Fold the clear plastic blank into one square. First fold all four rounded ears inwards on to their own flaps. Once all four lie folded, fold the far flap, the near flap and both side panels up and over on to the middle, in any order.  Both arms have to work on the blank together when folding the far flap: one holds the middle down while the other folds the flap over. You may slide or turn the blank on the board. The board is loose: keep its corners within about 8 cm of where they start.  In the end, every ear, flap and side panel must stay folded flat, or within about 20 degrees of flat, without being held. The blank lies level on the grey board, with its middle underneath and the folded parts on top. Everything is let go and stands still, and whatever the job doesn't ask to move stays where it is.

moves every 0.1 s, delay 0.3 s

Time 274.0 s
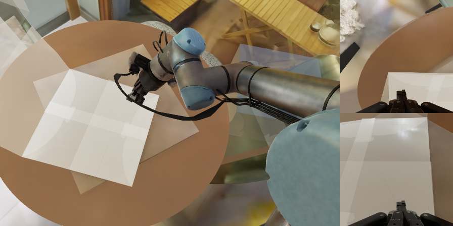C562 R498678352455589495516514598000 L414647310550586488523500597001

R501502499 L524498494
R501502499 L524499494
R501502499 L524500494
R501502499 L524501494500500502500
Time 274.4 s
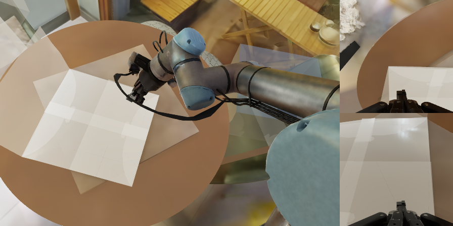C562 R498678352455589495516514598000 L420646309549587488523500597001

R501502499 L524502494
R501502499 L524503495
R501502499 L523504494501500502500
R501502499 L523505494
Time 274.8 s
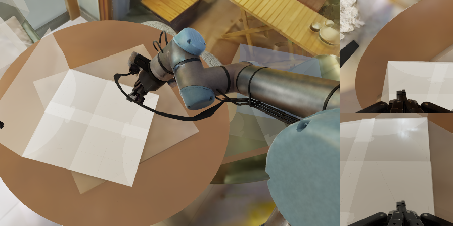C562 R498678352455589495516514598000 L425646308548587489523500597001

R501502499 L523505494
R501502499 L523506494501500502500
R501502499 L523508495
R501502499 L522509495
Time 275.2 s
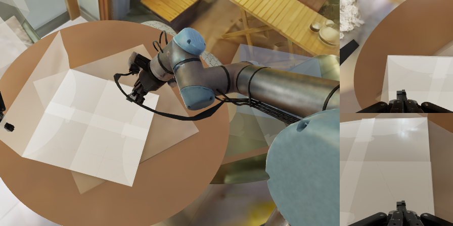C562 R498678352455589495516514598000 L431648306546588489523500597001

R501502499 L522509495500500502500
R501502499 L521510495
R501502499 L521511495
R501502499 L521512495500500502500
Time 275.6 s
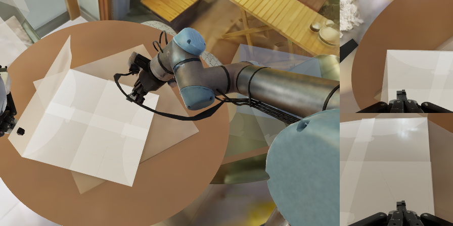C562 R498678352455589495516514598000 L436650305545589490523500597001

R501502499 L520512495
R501502499 L520513495
R501502499 L519514495501500502500
R501502499 L518515495
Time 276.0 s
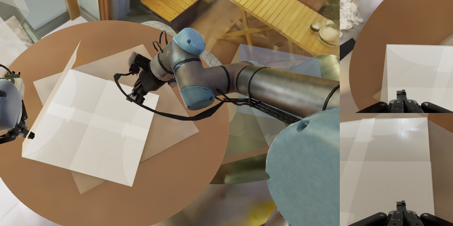C562 R498678352455589495516514598000 L441652304544589490523500597001

R501502499 L518515495
R501502499 L517516495
R501502499 L516517495500500501500
R501502499 L516518496
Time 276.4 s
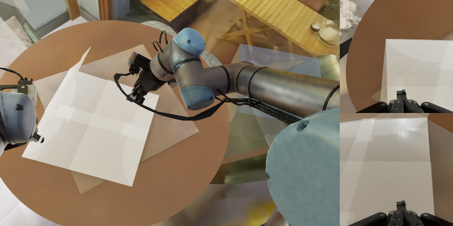C562 R498678352455589495516514598000 L446656303543590490523500597001

R501502499 L515518496500500501500
R501502499 L514520496
R501502499 L513521496
R501502499 L512522496
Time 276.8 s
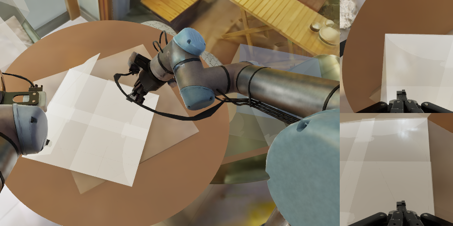C562 R498678352455589495516514598000 L450660302542590490523500597001

R501502499 L512522496
R501502499 L511523497
R501502499 L510523497
R501502499 L509523497
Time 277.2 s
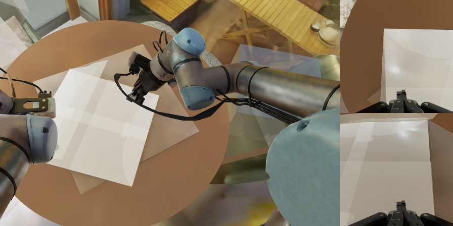C562 R498678352455589495516514598000 L453665301542590490523500597001

R501502499 L507520498
R501502499 L506520498
R501502499 L506521498
R501502499 L505521498
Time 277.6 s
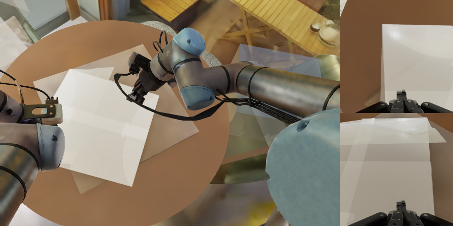C562 R498678352455589495516514598000 L455670301541591490523500597001

R501502499 L504517498
R501502499 L503515498
R501502499 L503512499
R501502499 L503510499
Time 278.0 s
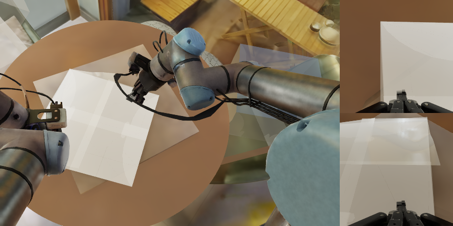C562 R498678352455589495516514598000 L456675301541591490523500597001

R501502499 L503509499
R500500500 L502506499
R500499500 L501504499
R500493500 L501497499
